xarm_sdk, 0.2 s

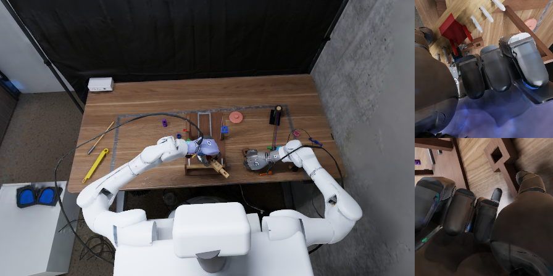R 447 -244 30, 69 15 -71, 20 -98 -1, 31, tips -61 -146 236, -59 -186 237, -27 -148 136, -6 -149 133, 15 -156 127. L 371 -29 199, -2 -1 -100, 67 -74 -1, 26, tips -53 155 228, -53 190 229, -23 156 128, -4 159 124, 14 165 116. Camera -113 17 1304, 48 -2 -87, -4 -100 0
right.set_servo_cartesian([446.8, -244.4, 29.8, -179.5, -44.7, 11.3])
right.set_gripper_position(277)
right.move_thumb(-61.4, -146.1, 236.2)
right.move_index(-58.9, -185.6, 236.6)
right.move_middle(-27.1, -148.3, 136.5)
right.move_ring(-5.8, -149.4, 133.4)
right.move_little(15.1, -155.8, 127.4)
left.set_servo_cartesian([370.6, -29.2, 198.7, -179.6, 1.2, 42.1])
left.set_gripper_position(235)
left.move_thumb(-53.4, 154.6, 228.2)
left.move_index(-53.4, 190.4, 229.0)
left.move_middle(-22.9, 156.3, 128.2)
left.move_ring(-4.5, 158.7, 123.6)
left.move_little(13.6, 165.1, 116.2)

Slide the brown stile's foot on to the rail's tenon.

right.set_servo_cartesian([454.4, -242.4, 21.7, -179.4, -44.6, 11.2])
right.set_gripper_position(269)
right.move_index(-58.9, -185.7, 236.6)
left.set_servo_cartesian([370.7, -29.2, 198.7, -179.7, 1.2, 42.1])
left.set_gripper_position(0)
left.move_thumb(-53.4, 154.5, 228.2)
